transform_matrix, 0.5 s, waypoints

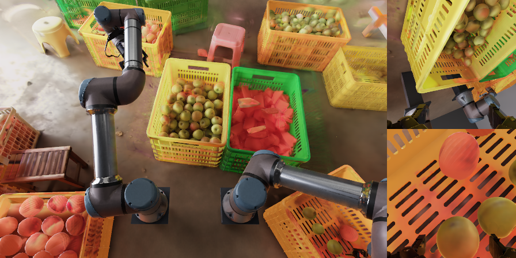R -241 -759 79, 3 25 -97, 95 -31 -5, 87. L 627 286 498, -67 -55 -49, 36 -82 44, 87. Camera -187 24 1305, 51 -1 -86, 0 -100 2
right matrix: 0.313 0.949 0.034 -0.241 0.917 -0.311 0.250 -0.759 0.248 -0.047 -0.968 0.079; gripper: 0.087
left matrix: 0.648 0.357 -0.673 0.627 -0.120 -0.825 -0.553 0.286 -0.752 0.439 -0.492 0.498; gripper: 0.087

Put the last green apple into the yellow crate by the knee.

right matrix: 0.314 0.949 0.033 -0.242 0.918 -0.312 0.246 -0.762 0.243 -0.047 -0.969 0.087; gripper: 0.086
left matrix: 0.647 0.359 -0.673 0.627 -0.119 -0.824 -0.554 0.287 -0.753 0.439 -0.490 0.498; gripper: 0.088
